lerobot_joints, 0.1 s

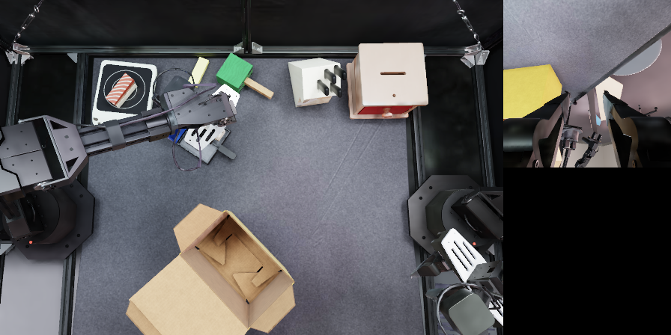R joints 41 -53 44 -5 69 6, -117 -305 233, -28 40 -87, -82 -58 0, 34. L joints 24 28 -3 12 74 -126, 217 100 41, 12 21 -97, -84 55 1, 30. Camera -3 -1 857, 14 0 -99, 0 -100 0
{"right_j1.pos": 41.0, "right_j2.pos": -53.1, "right_j3.pos": 43.8, "right_j4.pos": -5.5, "right_j5.pos": 68.7, "right_j6.pos": 5.8, "right_grip.pos": 62, "left_j1.pos": 23.8, "left_j2.pos": 27.6, "left_j3.pos": -3.4, "left_j4.pos": 12.1, "left_j5.pos": 74.0, "left_j6.pos": -126.4, "left_grip.pos": 55}

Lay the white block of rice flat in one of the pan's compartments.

{"right_j1.pos": 41.0, "right_j2.pos": -51.7, "right_j3.pos": 43.5, "right_j4.pos": -5.2, "right_j5.pos": 68.7, "right_j6.pos": 5.2, "right_grip.pos": 62, "left_j1.pos": 24.3, "left_j2.pos": 26.9, "left_j3.pos": -3.1, "left_j4.pos": 12.5, "left_j5.pos": 74.2, "left_j6.pos": -126.8, "left_grip.pos": 0}
